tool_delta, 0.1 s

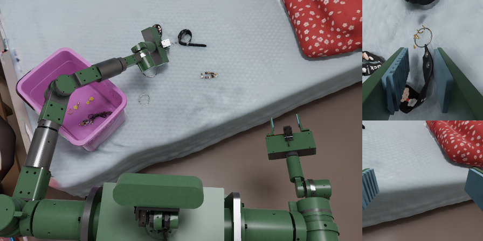R 396 1079 421, 6 33 94, 95 -31 5, 86. L -53 1213 830, 32 76 56, 36 45 -82, 24. Camera 1237, 1 93 36, 100 -2 0

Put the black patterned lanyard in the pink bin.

R500500500500500500500 L499500503500500500499
